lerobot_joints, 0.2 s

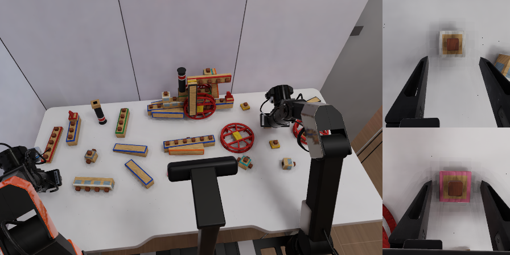R joints 0 117 -78 19 -1 5, 453 -335 15, 49 -3 -87, -9 -100 -2, 51. L joints 30 86 -45 17 -11 16, 268 452 56, 49 10 -87, 20 -98 0, 55. Camera -175 45 830, 62 -7 -78, -11 -99 0
{"right_j1.pos": -0.3, "right_j2.pos": 117.4, "right_j3.pos": -78.0, "right_j4.pos": 18.9, "right_j5.pos": -1.0, "right_j6.pos": 5.3, "right_grip.pos": 53, "left_j1.pos": 30.4, "left_j2.pos": 85.8, "left_j3.pos": -45.1, "left_j4.pos": 17.5, "left_j5.pos": -10.9, "left_j6.pos": 16.3, "left_grip.pos": 57}

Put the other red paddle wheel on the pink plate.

{"right_j1.pos": 1.9, "right_j2.pos": 112.5, "right_j3.pos": -80.6, "right_j4.pos": 26.7, "right_j5.pos": -1.4, "right_j6.pos": 4.9, "right_grip.pos": 53, "left_j1.pos": 30.4, "left_j2.pos": 85.8, "left_j3.pos": -45.1, "left_j4.pos": 17.5, "left_j5.pos": -10.9, "left_j6.pos": 16.3, "left_grip.pos": 56}
